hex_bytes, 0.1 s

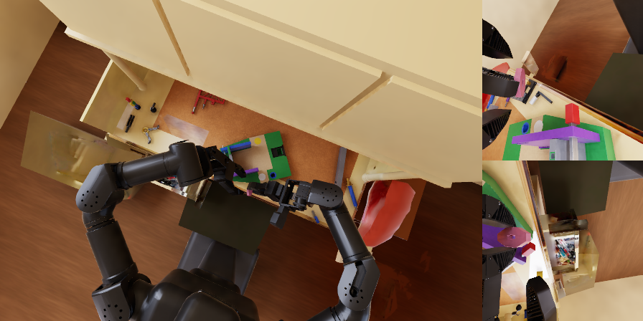R 49 979 0, -70 70 12, -61 -68 41, 26. L 10 944 13, 56 73 -40, 14 39 91, 65. Camera 1126, 0 99 12, 100 0 0

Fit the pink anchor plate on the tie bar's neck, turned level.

80780980B800800800FFF8008008008008008004D4
